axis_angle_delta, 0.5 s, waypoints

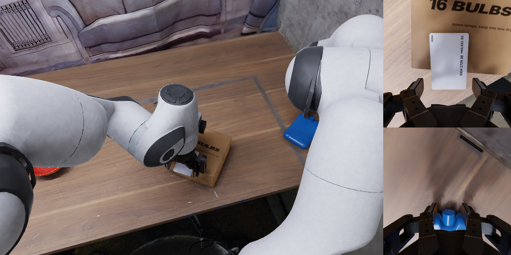R 502 -658 28, -1 -2 -100, -84 -53 2, 40. L 391 -133 98, 0 -1 -100, -57 -82 1, 75. Camera -16 -42 889, 56 -17 -81, -28 -96 0

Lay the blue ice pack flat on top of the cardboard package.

right position: 0.2 0.2 -0.4; rotation: 0.72 -0.19 0.67 1.5; gripper: 4.0
left position: 0.0 0.1 0.1; rotation: 0.19 -0.14 -0.97 0.3; gripper: 7.5
